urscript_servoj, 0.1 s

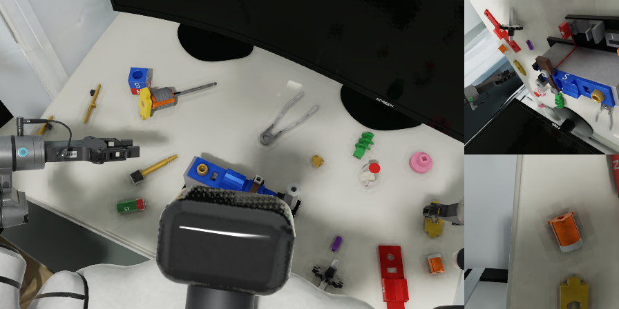R joints 5 81 -101 -96 -130 -74 22, 306 -393 55, 25 -2 -97, 14 99 1, 46. L joints 3 -84 84 77 60 83 48, 299 205 218, 34 -86 -39, 56 52 -65, 36. Camera -44 -20 981, 42 5 -91, 13 -99 0
servoj([0.0799, 1.4071, -1.7586, -1.6754, -2.2646, -1.2962, 0.3882]) # right
rq_move(65) # right
servoj([0.0488, -1.4664, 1.4634, 1.3493, 1.0545, 1.4516, 0.8370]) # left
rq_move(106) # left

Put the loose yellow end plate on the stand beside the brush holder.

servoj([0.0319, 1.4282, -1.7778, -1.6907, -2.2969, -1.2596, 0.3857]) # right
rq_move(67) # right
rq_move(105) # left
